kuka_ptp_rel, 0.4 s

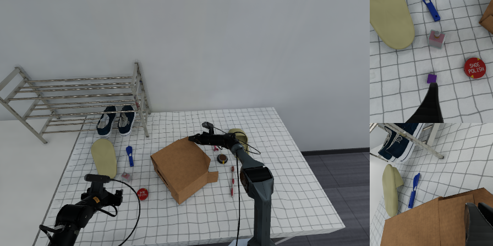R joints 4 128 -95 80 51 -52, 520 -73 143, 40 81 -42, 38 -57 -73, 7. L joints -9 45 -41 -1 52 -1, 214 268 210, 60 -7 -79, -13 -99 -1, 78. Camera -73 -9 926, 67 -3 -74, -4 -100 1

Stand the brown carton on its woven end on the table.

R: PTP_REL {A1 -0.09, A2 0.04, A3 0.01, A4 0.47, A5 0.16, A6 -0.12}
R: GRIP(0.0)
L: GRIP(77.8)
